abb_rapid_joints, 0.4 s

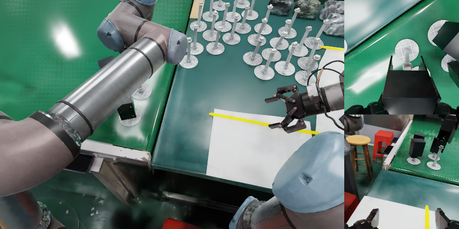R joints 49 -91 116 -77 -49 32, 434 -275 197, 10 79 -61, 99 -2 13, 87. L joints 60 -73 82 -107 -68 -74, 678 186 261, 30 27 -91, -72 70 -3, 63. Camera 9 8 880, 53 4 -85, 2 -100 -4
T_ROB_R: MoveAbsJ [48.5,-91.4,115.7,-77.1,-48.5,32.2], vmax, fine, tool0;
T_ROB_R: g_MoveTo 87.4;
T_ROB_L: MoveAbsJ [60.2,-72.5,82.1,-107.1,-67.6,-73.9], vmax, fine, tool0;
T_ROB_L: g_MoveTo 63.2;

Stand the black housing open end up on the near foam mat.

T_ROB_R: MoveAbsJ [47.9,-89.8,117.8,-78.0,-45.5,35.7], vmax, fine, tool0;
T_ROB_L: MoveAbsJ [62.5,-71.8,77.7,-102.9,-76.1,-75.6], vmax, fine, tool0;
T_ROB_L: g_MoveTo 23.7;
